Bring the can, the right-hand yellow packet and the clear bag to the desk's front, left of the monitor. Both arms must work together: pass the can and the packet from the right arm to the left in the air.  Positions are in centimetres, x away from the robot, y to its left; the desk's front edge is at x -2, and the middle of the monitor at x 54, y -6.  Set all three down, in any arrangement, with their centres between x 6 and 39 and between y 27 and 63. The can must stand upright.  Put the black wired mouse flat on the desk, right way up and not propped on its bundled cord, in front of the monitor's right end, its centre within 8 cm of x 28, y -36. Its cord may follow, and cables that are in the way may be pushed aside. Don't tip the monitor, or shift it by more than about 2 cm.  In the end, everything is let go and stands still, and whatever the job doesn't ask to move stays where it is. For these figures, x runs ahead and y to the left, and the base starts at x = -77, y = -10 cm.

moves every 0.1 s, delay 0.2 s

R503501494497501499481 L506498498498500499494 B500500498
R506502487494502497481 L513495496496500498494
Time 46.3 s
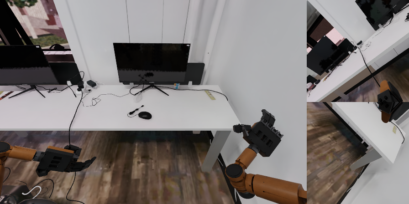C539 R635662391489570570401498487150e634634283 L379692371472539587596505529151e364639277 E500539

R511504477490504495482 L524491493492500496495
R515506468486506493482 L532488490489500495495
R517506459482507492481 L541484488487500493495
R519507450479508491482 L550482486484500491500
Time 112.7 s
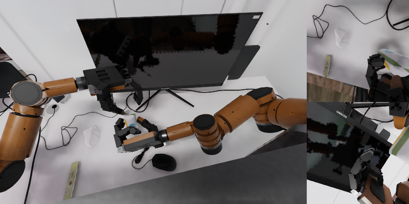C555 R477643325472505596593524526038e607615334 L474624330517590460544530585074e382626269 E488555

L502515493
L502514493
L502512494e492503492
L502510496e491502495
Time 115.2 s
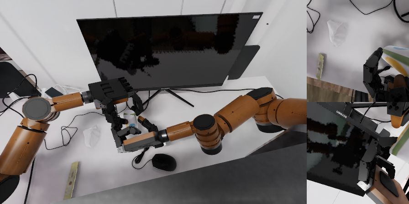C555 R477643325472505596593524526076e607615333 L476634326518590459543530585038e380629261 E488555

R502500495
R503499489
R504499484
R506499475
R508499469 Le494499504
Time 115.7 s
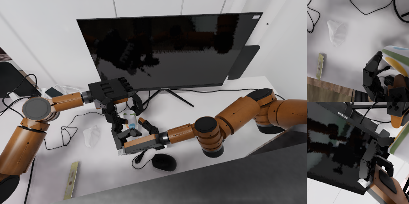C555 R478642321472505596594524526076e607617331 L476634326518590459543530585038e379629261 E488555

R508500467498499499505e498511481 Le493499505
R507501467496499497505e495509483
R506502471492499493505 L495498497499501499500
R504503476490498491500 L489497494498502498500
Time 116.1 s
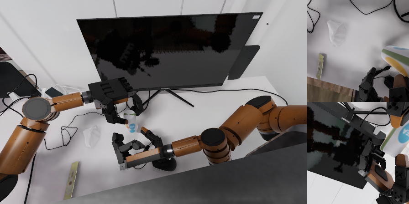C555 R482642308472508596594523526081e605619327 L476634326518590460543530585038e377629261 E488555

R502503483488498490505 L479495490496504497500
R501505488486498488500e479484516 L472493486494506497500
R500504491486497487505 L463490482493507495500
R499504491486497487500 L456488478492508494500
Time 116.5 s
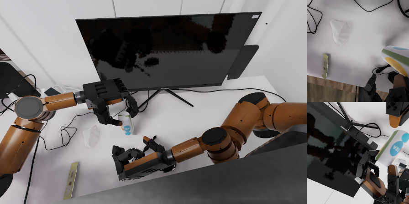C555 R484645300473531591596511525089e597614330 L468632321519586453550533580038e370629261 E488555

R499503492486497488505e480477517 L452489476491508494500
R499504492486497487500e482479513 L451488476490508494500
R499505492486498487505 L452488477490508494500
R499504491485498487500 L452487476490508493500
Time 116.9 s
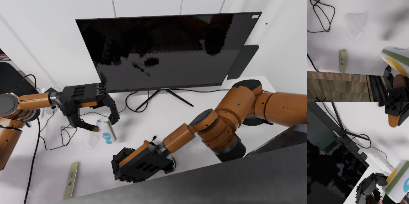C555 R484648295478556580596497529097e588604338 L448626310520577439564537568038e357628260 E488555

R500504492486498487505 L452487476490509493500e478496494
R500505493486498488500e485491498 L452487476490509494500e481496495
R506505495486495491505e498507494 L453488478491508494500
R513505493485494493500 L454489479492508494500
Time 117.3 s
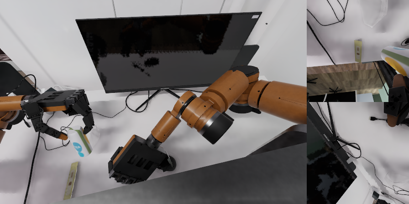C555 R484651292488575565592485535105e582596343 L427620299519565426576538553037e346626257 E488555

R523506499487491498505 L461498487498507497500
R532507502488488502500 L465507493503505500500
R540508505488487506505e542530496 L472517502509504503500
R545507508488485510500e547532492 L478527510515503505500
